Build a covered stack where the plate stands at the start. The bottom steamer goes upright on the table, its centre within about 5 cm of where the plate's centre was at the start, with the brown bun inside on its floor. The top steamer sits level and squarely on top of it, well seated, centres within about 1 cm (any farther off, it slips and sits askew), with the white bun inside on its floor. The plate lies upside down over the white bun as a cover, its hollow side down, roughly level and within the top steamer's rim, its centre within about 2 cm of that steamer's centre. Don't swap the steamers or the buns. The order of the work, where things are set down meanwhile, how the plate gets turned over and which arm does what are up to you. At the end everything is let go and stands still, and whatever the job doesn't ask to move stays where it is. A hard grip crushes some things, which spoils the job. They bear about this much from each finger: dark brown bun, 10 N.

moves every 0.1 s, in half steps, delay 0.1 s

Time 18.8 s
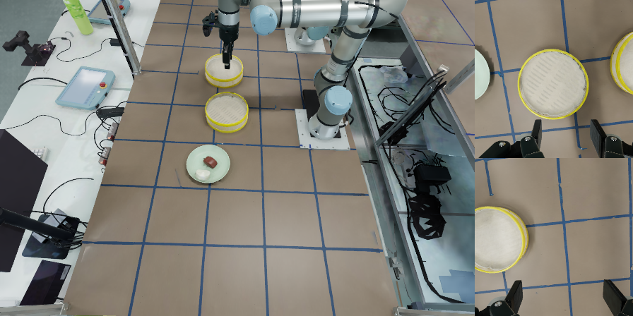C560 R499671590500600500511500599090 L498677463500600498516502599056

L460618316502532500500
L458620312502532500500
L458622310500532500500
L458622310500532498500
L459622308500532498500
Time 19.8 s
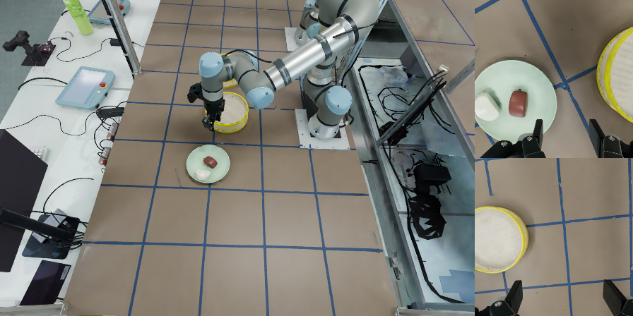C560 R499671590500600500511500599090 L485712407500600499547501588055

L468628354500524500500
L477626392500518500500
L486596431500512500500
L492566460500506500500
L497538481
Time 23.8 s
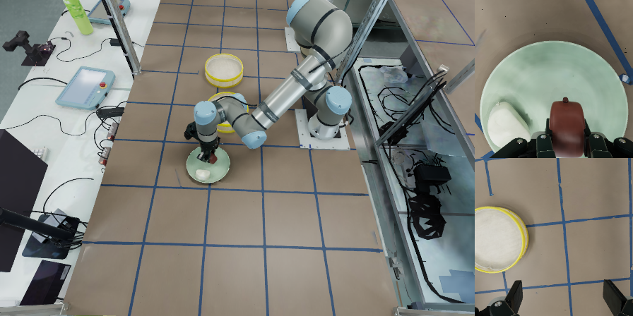C560 R499671590500600500511500599090 L480737387500600500554500584032

L514412672
L516448700
L520474715
L521488723500498500500
L520494727
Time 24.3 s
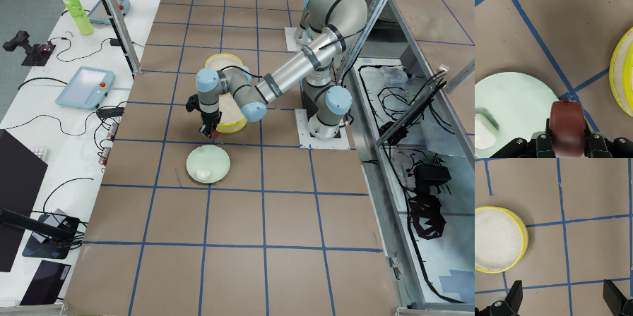C560 R499671590500600500511500599090 L482724412500600500554500584032

L520498729
L520498729
L520500729
L520500729500498502500
L520500729
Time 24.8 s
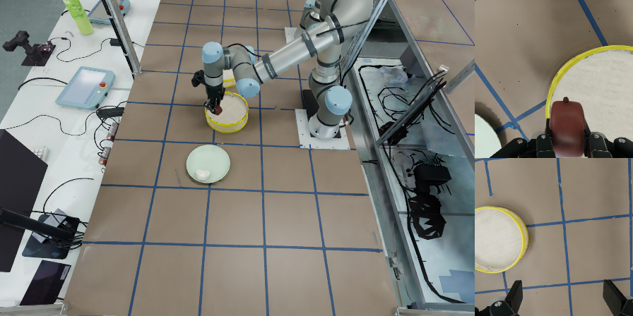C560 R499671590500600500511500599090 L485724450500600500554500584032

L522500729
L519500731500498500500
L519500731
L519500731
L519500731500498500500
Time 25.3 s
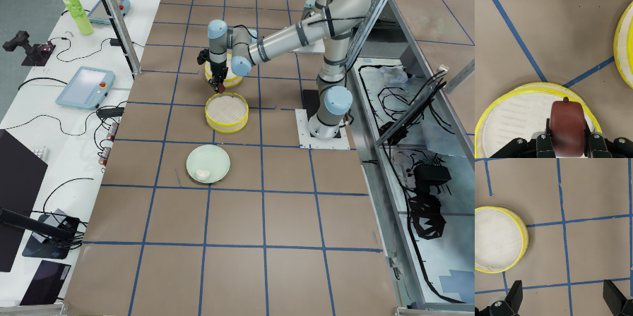C560 R499671590500600500511500599090 L487724481500600500553500585032

L519502731
L520508725
L519514719500496500500
L515542676
L513568633
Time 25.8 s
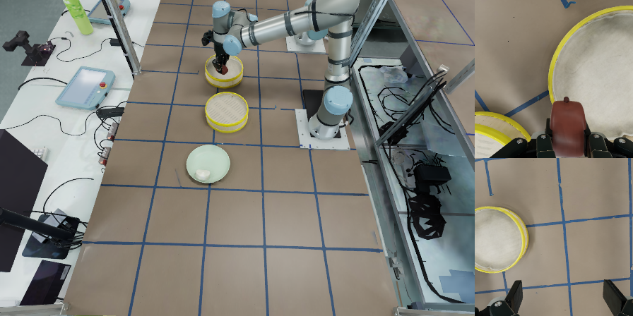C560 R499671590500600500511500599090 L490724515500600500552500585032

L508594584
L503610549
L500602526
L502590512
L501562506
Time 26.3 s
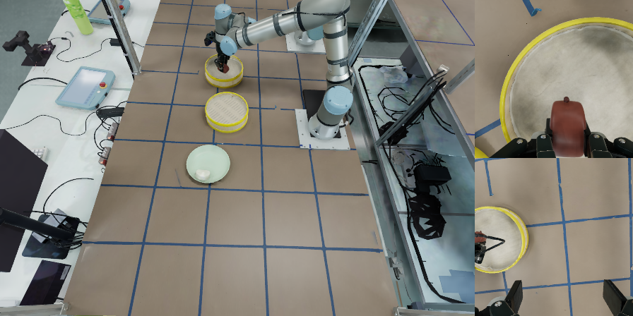C560 R499671590500600500511500599090 L491738528500600500551500586032

L502540502
L500522500
L500512500
L500508500
L500504500
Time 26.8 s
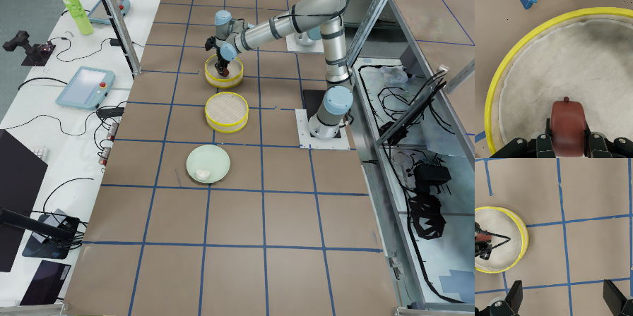C560 R499671590500600500511500599090 L491743528500600500551500586032

hold
hold
hold
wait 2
L500500500500500500526
L500498500500500500526
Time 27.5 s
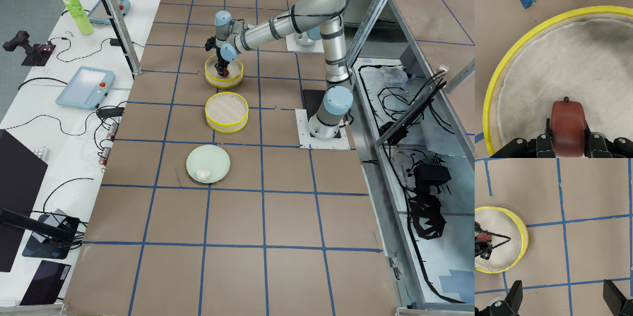C560 R499671590500600500511500599090 L491743529500600500551500586032

L500498500500500500526
L500500500500500500525
L500468500500500500510
L500434500
L495404465498498502500
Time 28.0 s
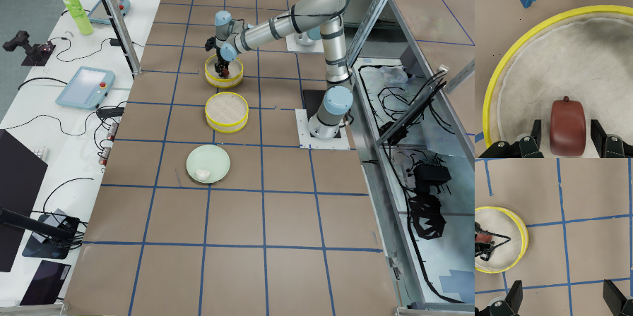C560 R499671590500600500511500599090 L491743528500600500551500586058

L492382430495494503500
L485404379491488507500
L481430340489484508500
L481458311486482510500
L481478295484480510500
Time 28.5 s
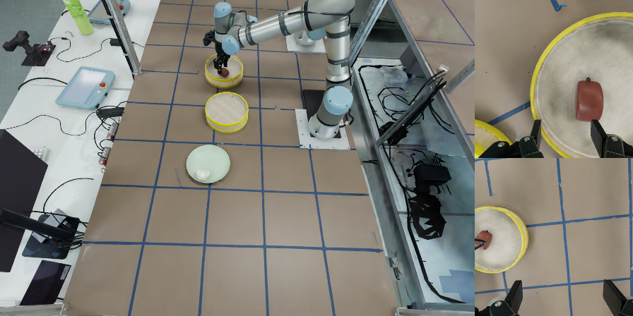C560 R499671590500600500511500599090 L490729514498600496547504588059

L478486289484480510500
L478492285484478510500
L479494283484478512500
L479496281484478512500
L479496281484478512500
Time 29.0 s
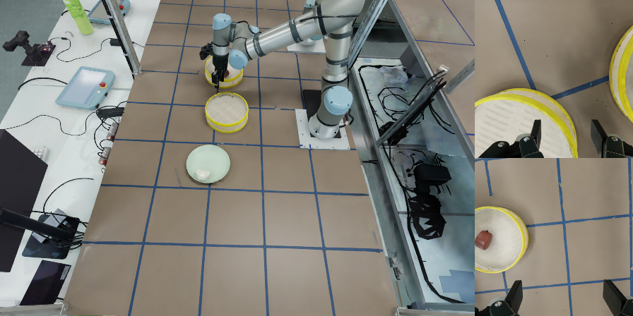C560 R499671590500600500511500599090 L486727482493599488536514592059

L479496281484478512500
L479496281484478510500
L479496281484478510500
L481496281482478510500
L481496281482478510500
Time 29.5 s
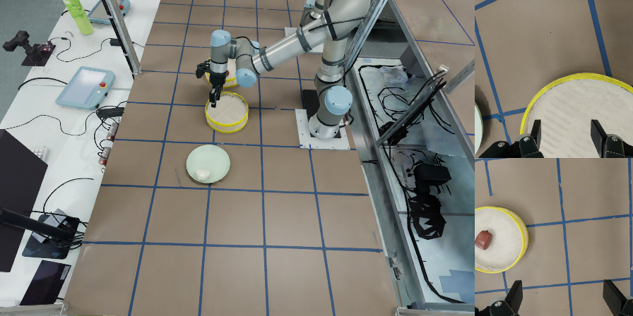C560 R499671590500600500511500599090 L483727453490597480526522594059

L481494281482478512500
L481494281484478512500
L481496281484478510500
L481498279484478510500
L481498279484478510500
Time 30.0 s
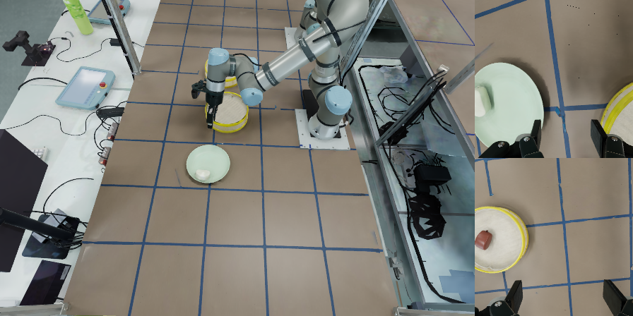C560 R499671590500600500511500599090 L480726420488595471514531594059

L479498279482478510500
L479502281484480510500
L479508283484480510500
L479530319487484508500
L483550352491488507500
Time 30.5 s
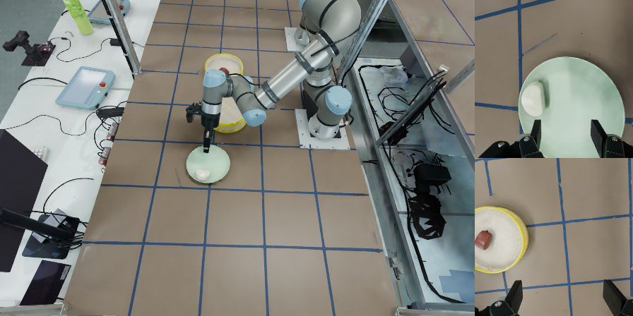C560 R499671590500600500511500599090 L476727385487591461501539592059

L488546401493492503500
L492534440
L495520467
L496510483
L499504490
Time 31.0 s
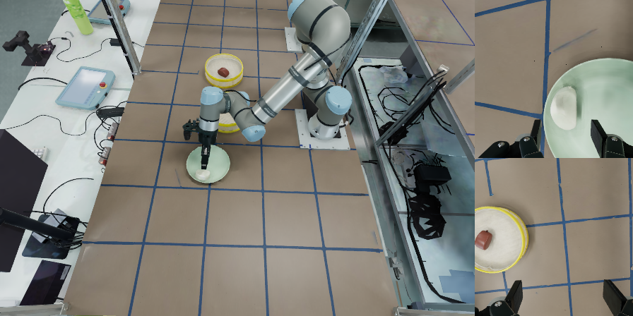C560 R499671590500600500511500599090 L475732373487590458497542591059

L499502494
L501500496
hold
hold
hold
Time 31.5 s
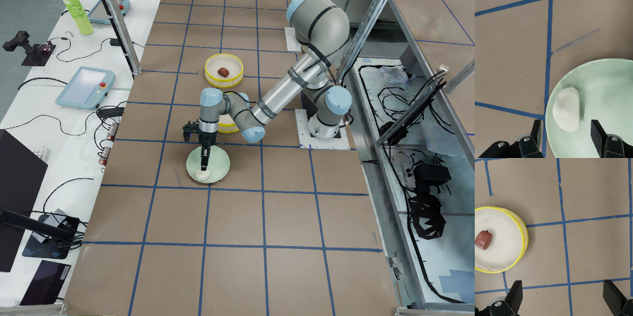C560 R499671590500600500511500599090 L475733372487590458497542591059

hold
L497524492504500501500
L494548483508500499500
L491568477512500498500
L488582470514500498500
L488578472512500498500
L490570474508500499500
L492550483
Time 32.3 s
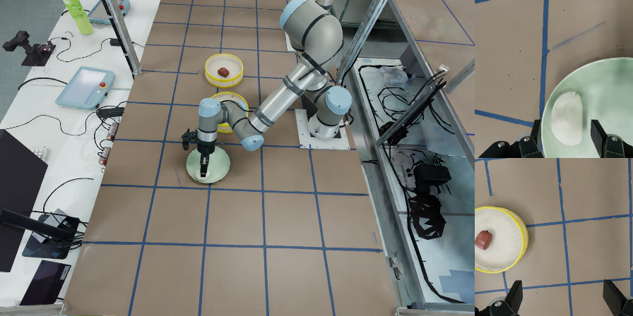C560 R499671590500600500511500599090 L473742369488592463497537593059

L495532489
L497518495
L498510498
L500504500
hold
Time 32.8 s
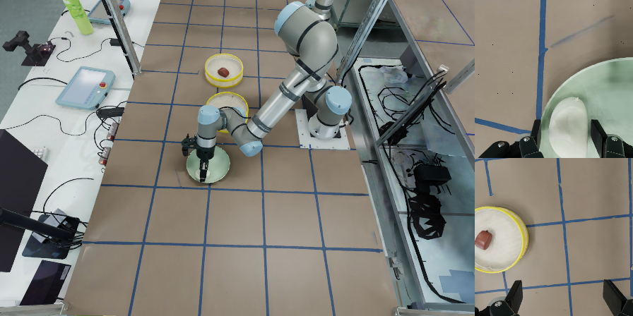C560 R499671590500600500511500599090 L473747367488593464497536593059

hold
hold
hold
L500498502500500500475
L500498500500500500475
L500498500500500500475
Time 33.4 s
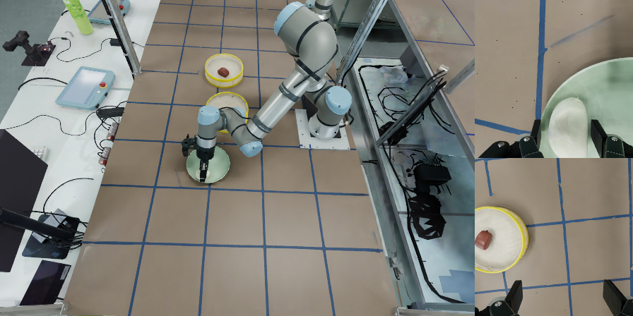C560 R499671590500600500511500599090 L473747367488593464497536593058

hold
L500498500500500500492
hold
L500468500
L500436500
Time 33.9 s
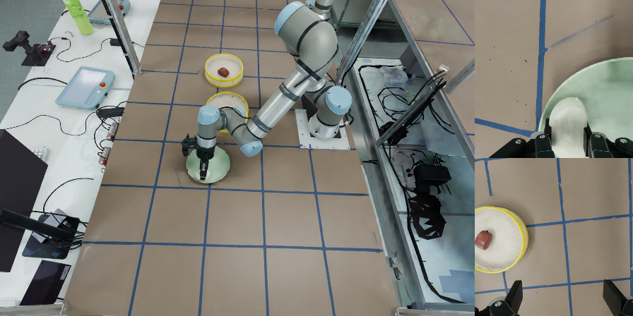C560 R499671590500600500511500599090 L473747367488593464497536593034

L504390517502500498500
L508354531
L521364580508500497500
L531382622513502496500
L542422660519502495500
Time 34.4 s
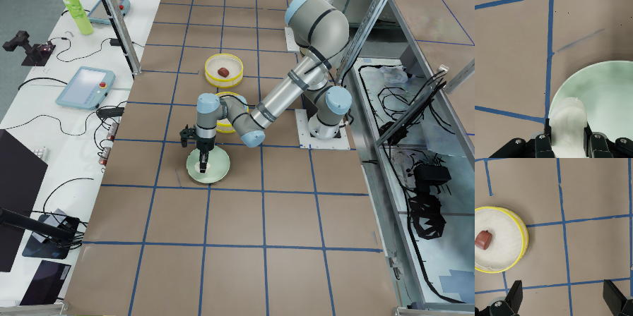C560 R499671590500600500511500599090 L474732371488593466498534594034

L550454685521502493500
L556478700523502491500
L559490706523500491500
L561496711523500491500
L561500711523500491500
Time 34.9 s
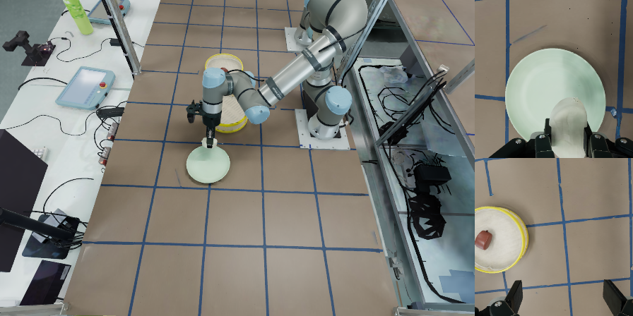C560 R499671590500600500511500599090 L482724401492597477499523597034

L561502711523502491500
L561502711523502491500
L561502711523502491500
L560502713523502491500
L558510702523500491500
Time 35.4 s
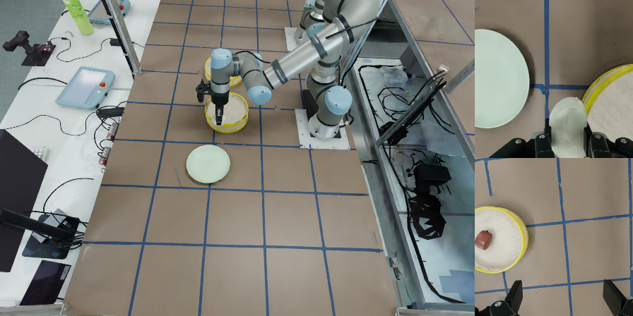C560 R499671590500600500511500599090 L490724430496599488501512599034

L555518694521500491500
L543544652517500492500
L532570612513500494500
L520590570508500497500
L511604538
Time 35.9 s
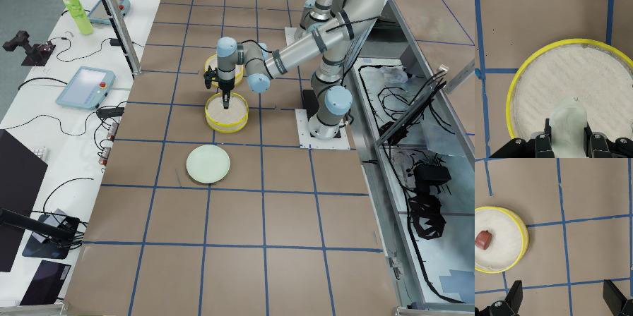C560 R499671590500600500511500599090 L497728455500600498501502600034

L505594519
L503582510
L501558504
L502536502
L502522502
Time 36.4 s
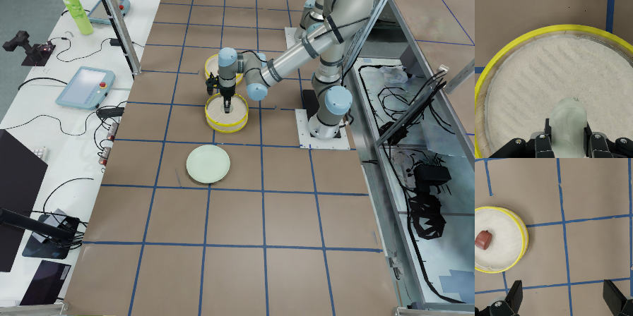C560 R499671590500600500511500599090 L498741459500600500501500600034

L500512502
L500508502
L500504502
hold
hold
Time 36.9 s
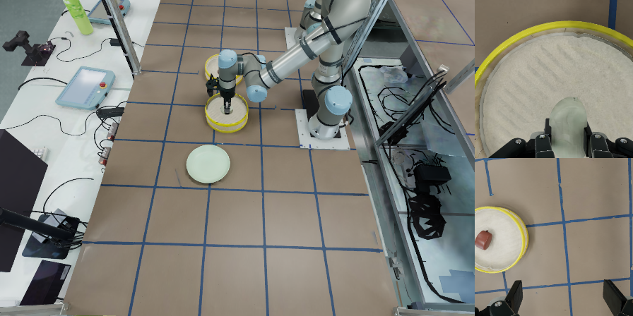C560 R499671590500600500511500599090 L498743459500600500501500600034

hold
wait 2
L500500500500500500518
L500498500500500500518
L500500500500500500518
L500500500500500500518
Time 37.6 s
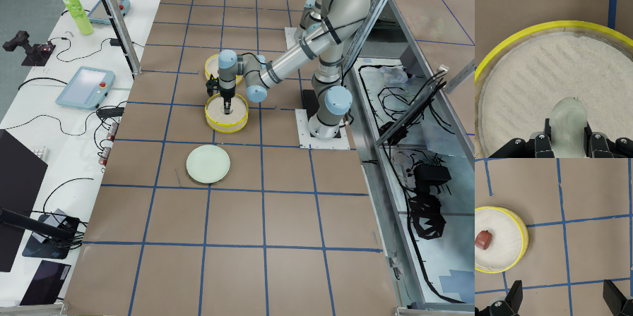C560 R499671590500600500511500599090 L498743459500600500501500600050

L500466498
L498432498
L475408462480494497500
L454396427462490497500
L426424382438482493500
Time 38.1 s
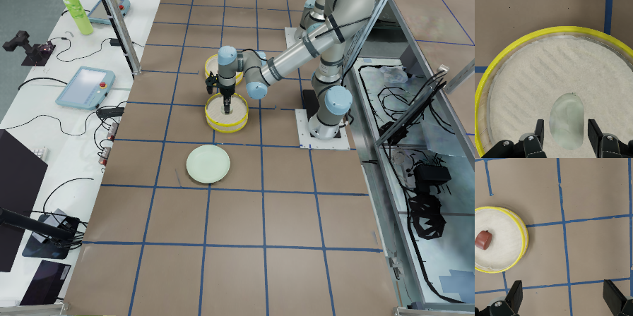C560 R499671590500600500511500599090 L497737458500600498501502600052

L406452349421478491500
L393480329411474489500
L387496318403472488500
L385512314402472490500
L385522314402472490500
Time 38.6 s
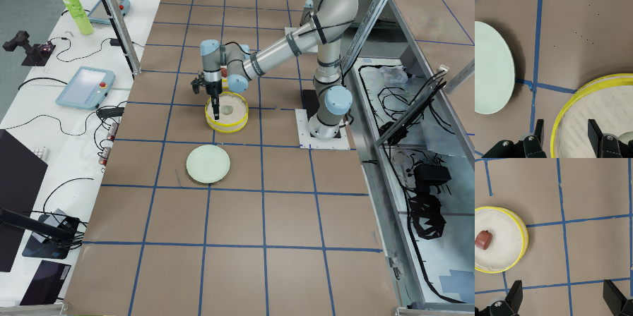C560 R499671590500600500511500599090 L482730433509589455489545588052

L411544344422478493500
L437564374442484494500
L463556418464490497500
L481542449480494499500
L490524470490498501500
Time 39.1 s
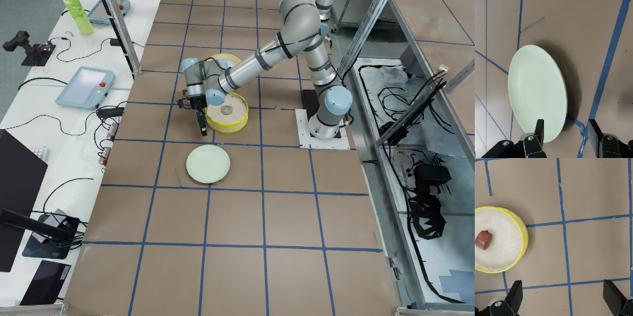C560 R499671590500600500511500599090 L472737414517570431484571568052

L494512485
L497506492
L499504494
L501502496
hold
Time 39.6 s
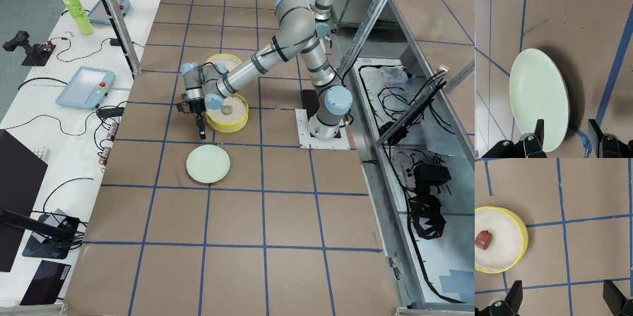C560 R499671590500600500511500599090 L471739412517568429483573566052

hold
hold
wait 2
L501504496500500500474
L501508490500500500474
L504514484500500500474
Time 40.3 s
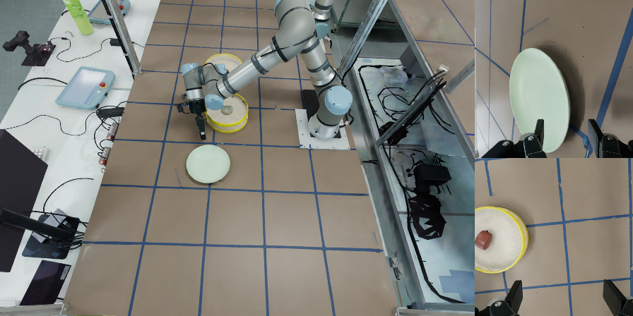C560 R499671590500600500511500599090 L471739411517568429483573566052

L505518480
L505520479500500500491
L505520479
L505520477
L505522477
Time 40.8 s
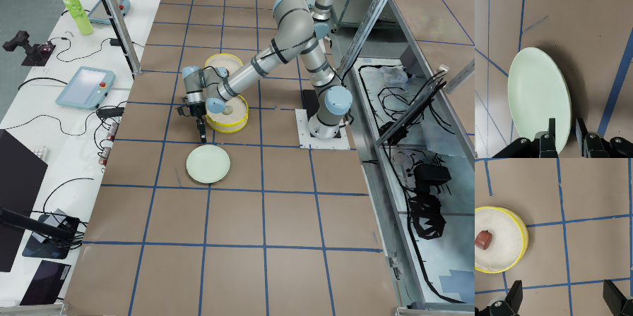C560 R499671590500600500511500599090 L472741409517568429483573566026

L505522477
L505522477
L505522477
L505522477
L505522479
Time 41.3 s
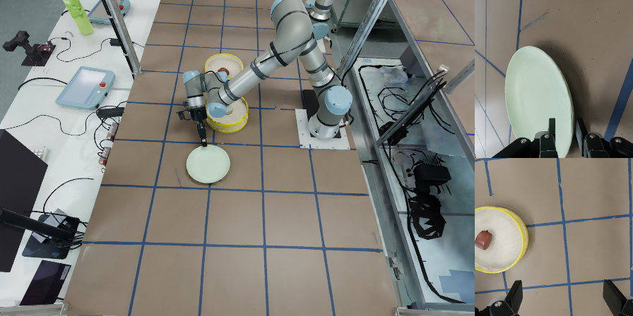C560 R499671590500600500511500599090 L473745405517568429483573566026

L505522479
L505516482
L504512488
L501508492
L501504496
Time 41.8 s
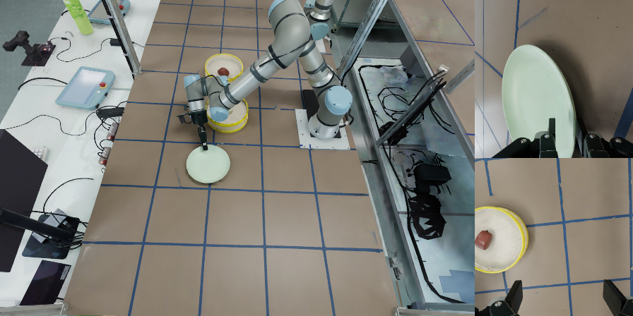C560 R499671590500600500511500599090 L473747403517568429483573566026

hold
hold
hold
hold
L500500502500500500474
L500498502500500500474
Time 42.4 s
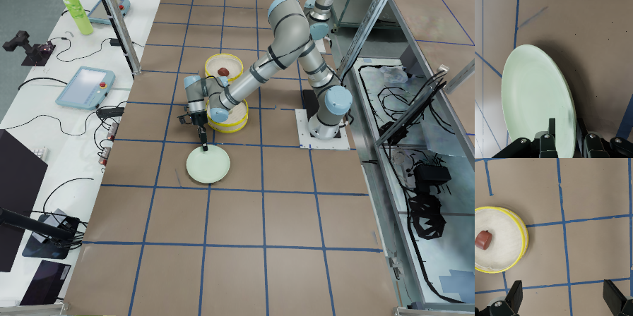C560 R499671590500600500511500599090 L474748402517568429483573566026

L500498502500500500474
hold
L500498500500500500491
L500498500500500500494
L500468500500500500494
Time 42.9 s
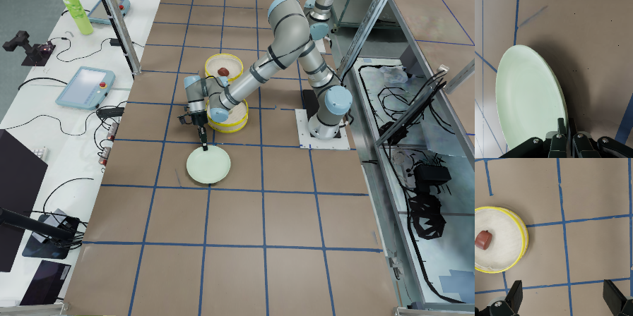C560 R499671590500600500511500599090 L474748402518568429483573566006

L500436498500500500494
L520412473
L542396447
L569418413
L593442386
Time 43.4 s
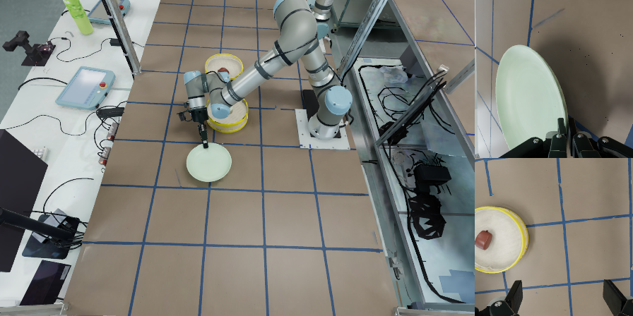C560 R499671590500600500511500599090 L476737399518568429484573566006

L606466370
L615482361
L620490356
L622494354
L622496354
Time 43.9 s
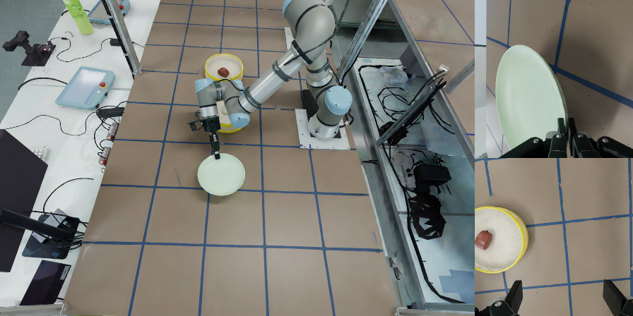C560 R499671590500600500511500599090 L492733379518568429484573566006

L622498354
L617504357
L615510363
L590538394
L566564423
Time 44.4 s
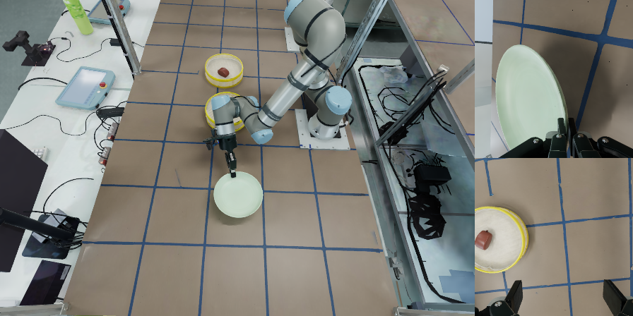C560 R499671590500600500511500599090 L510734357518568429483573566006

L541576453
L524578473
L514566486
L509554493
L505536497
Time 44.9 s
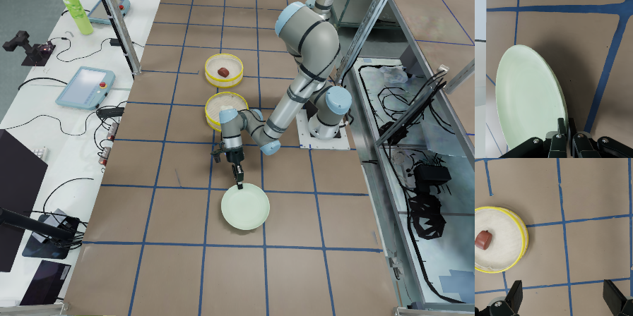C560 R499671590500600500511500599090 L514743352518568429483574566006

L504524499
L502514498
L502508498
L502504498
hold
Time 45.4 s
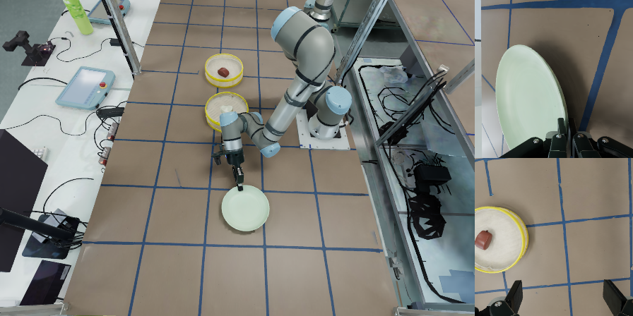C560 R499671590500600500511500599090 L515747352518568429483574566006

hold
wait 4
L500500500500500500520
L500500502500500500520
L500500502500500500520
L500500502500500500520
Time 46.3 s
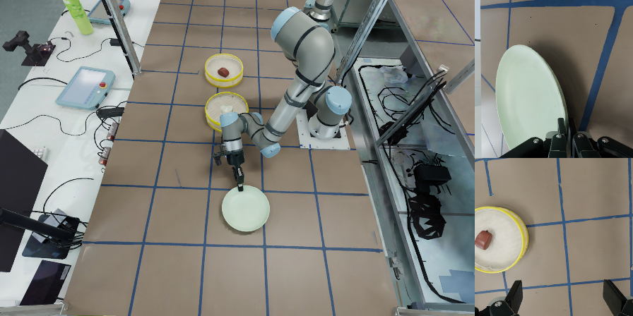C560 R499671590500600500511500599090 L515747351518568429483573566020

L492476525500500500507
L487452551
L484434599503488505500
L484424639505478511500
L491434675509462520500
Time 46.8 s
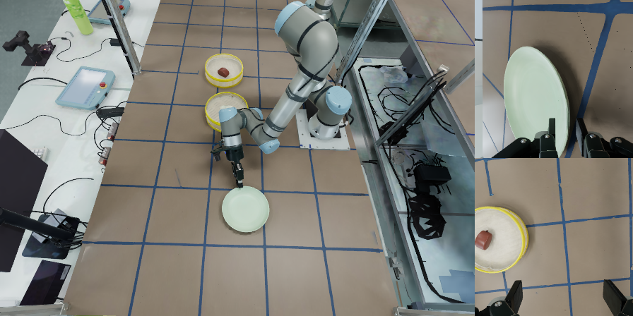C560 R499671590500600500511500599090 L514742359519569430481573566026

L496444699510450526500
L502454714512440530500
L504460723514434532500
L508464727513430534500
L508464727513430534500
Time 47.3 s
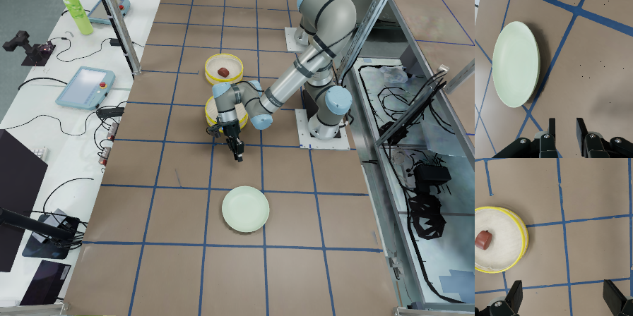C560 R499671590500600500511500599090 L513735389526576441453564561026

L510466730513430534500
L510466730515430535500
L508466729515430535500
L508466729515428535500
L505466731515428535500
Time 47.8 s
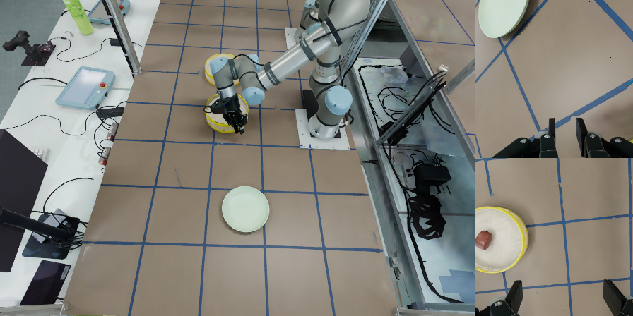C560 R499671590500600500511500599090 L514731424530586458423548543026

L505468731515428535500
L505468731515430535500
L505468731515430535500
L504468729515430535500
L504468729515430535500
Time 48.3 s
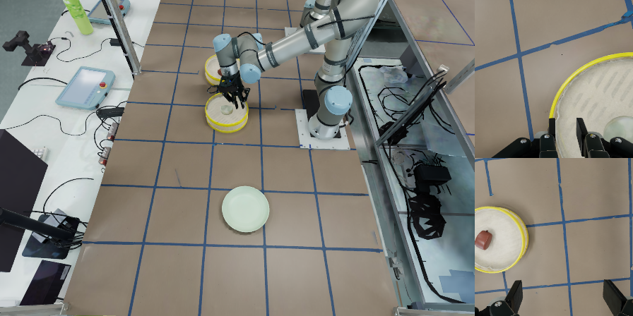C560 R499671590500600500511500599090 L514726458526593475405530513026

L504466729517430535500
L503466731517430535500
L501466731517430537500
L501466731517430535500
L503474731516434533500
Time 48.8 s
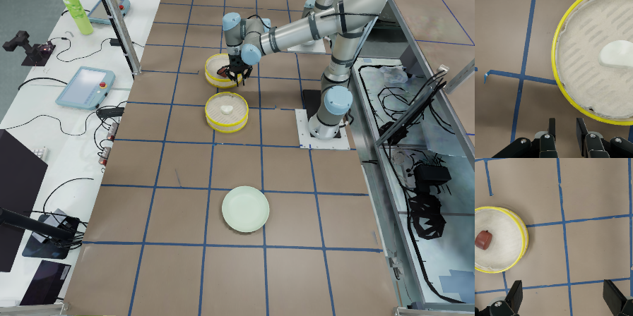C560 R499671590500600500511500599090 L514722489516598489402514483026

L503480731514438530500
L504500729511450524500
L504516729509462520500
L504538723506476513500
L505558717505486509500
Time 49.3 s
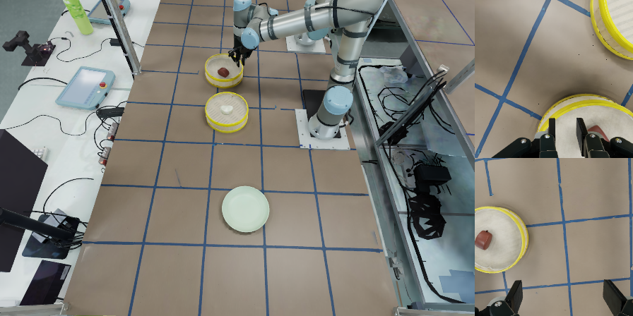C560 R499671590500600500511500599090 L514721523503600498411502455026

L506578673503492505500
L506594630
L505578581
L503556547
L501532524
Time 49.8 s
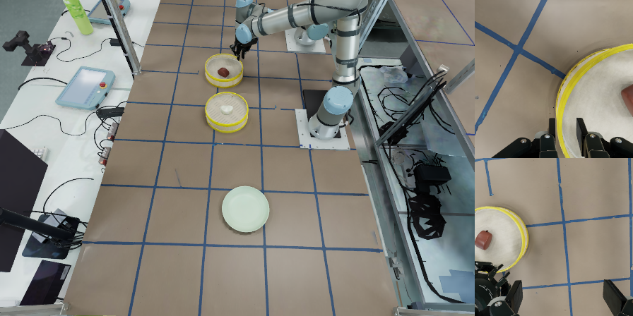C560 R499671590500600500511500599090 L515733547500600500413500451026

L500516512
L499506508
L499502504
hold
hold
